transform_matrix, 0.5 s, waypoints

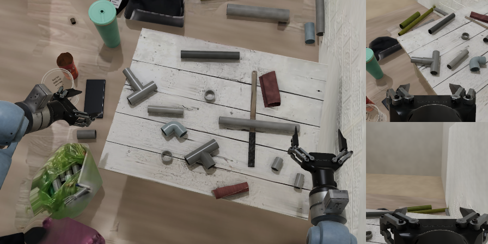R 536 -207 244, 95 16 -26, 16 -99 0, 104. L 500 384 151, 55 -35 -76, -56 -83 -2, 82. Camera 124 35 1311, 31 7 -95, 23 -97 0
right matrix: 0.259 0.164 0.952 0.536 0.040 -0.987 0.159 -0.207 0.965 -0.003 -0.262 0.244; gripper: 0.104
left matrix: 0.625 -0.559 0.545 0.500 -0.440 -0.829 -0.345 0.384 0.645 -0.024 -0.764 0.151; gripper: 0.082

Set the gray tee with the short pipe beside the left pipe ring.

left matrix: 0.636 -0.681 0.364 0.557 -0.590 -0.732 -0.340 0.332 0.498 0.001 -0.867 0.075; gripper: 0.056
